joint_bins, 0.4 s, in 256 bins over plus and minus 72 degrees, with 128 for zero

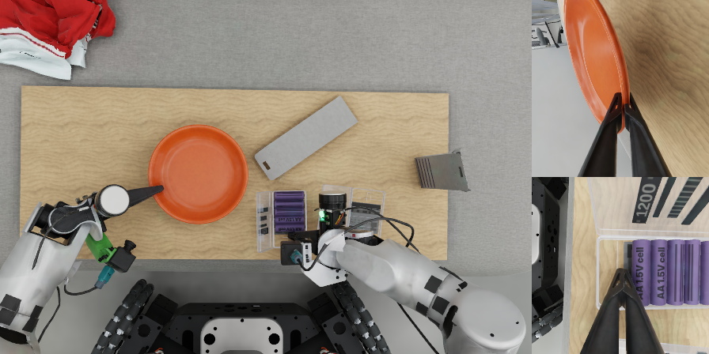R joints -49 -44 89 1 26 22 15, 195 -76 22, 3 57 -82, 99 7 8, 0. L joints -24 44 -36 10 68 -5 -45, 257 143 72, 31 -77 -56, -23 51 -83, 4. Camera 287 7 830, 0 -4 -100, 4 -100 4

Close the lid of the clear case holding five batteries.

132 113 115 86 154 91 162 0 128 128 128 128 128 128 128 0
